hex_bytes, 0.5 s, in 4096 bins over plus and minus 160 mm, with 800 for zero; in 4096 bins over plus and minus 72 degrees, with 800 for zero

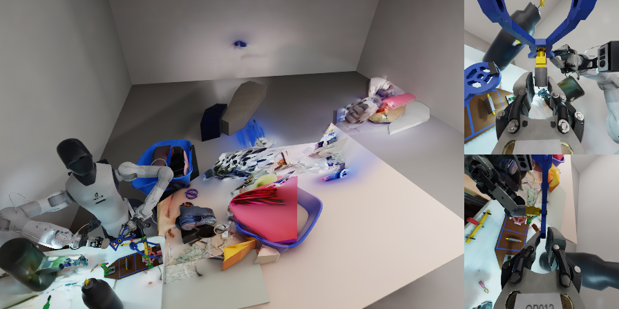R -748 1297 769, 91 38 13, 35 -57 -74, 10. L -712 1341 841, -30 -18 -94, -56 -77 32, 25. Camera 1658, 0 62 78, 100 0 0

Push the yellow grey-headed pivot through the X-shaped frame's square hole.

800800800800800800FFF87E7FF8718068077FFFFF
